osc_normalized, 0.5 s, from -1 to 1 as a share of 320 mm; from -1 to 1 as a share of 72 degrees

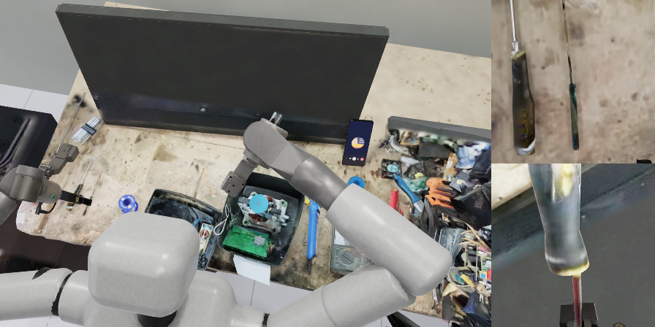R 448 -108 340, 56 13 -82, 24 92 30, 5. L 290 392 95, 29 -2 -96, -3 -100 1, 72. Camera -110 -185 1237, 47 10 -88, 20 -98 0

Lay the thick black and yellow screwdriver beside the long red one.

[-0.053, 0.205, 0.124, 0.089, -0.057, -0.025, 1.00, 0.000, 0.000, 0.000, 0.000, 0.000, 0.000, -1.00]
